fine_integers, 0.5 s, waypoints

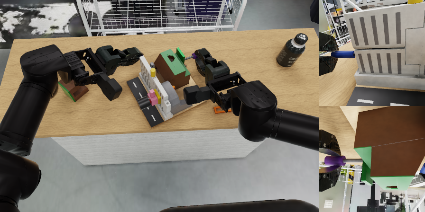R 662 -108 156, 89 25 -39, 37 11 92, 20. L 675 96 158, 53 -69 -49, -19 46 -87, 11. Camera 136 55 827, 45 -2 -89, -5 -100 0
66247,-10763,15562,13068,17402,11485,1966,67528,9597,15842,-6217,23380,-13141,1089

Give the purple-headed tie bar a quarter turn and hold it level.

66322,-9428,16017,14903,21345,7475,0,67514,9591,15822,-6222,23362,-13153,0
